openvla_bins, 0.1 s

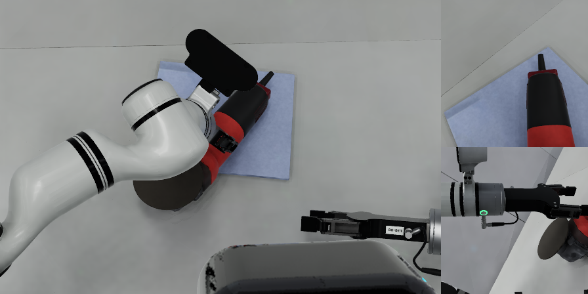R 123 95 828, -96 -5 28, 29 -1 96, 63. L -15 -28 953, 13 -1 99, 78 62 -10, 62. Camera 922, 0 -50 -87

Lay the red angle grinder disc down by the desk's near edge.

128 128 128 128 128 128 255 128 129 129 128 128 128 254
